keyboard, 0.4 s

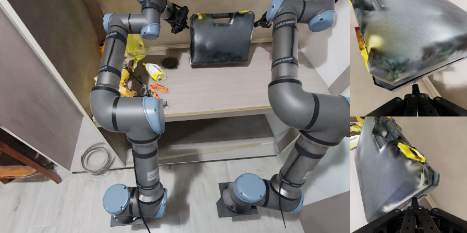R 383 508 898, -58 70 42, 42 -18 89, 0. L 44 531 935, 55 70 45, -43 70 -56, 0. Camera 708, -2 82 57, 100 3 0

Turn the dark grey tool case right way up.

R> r1 i1 L> a1 r9 s1
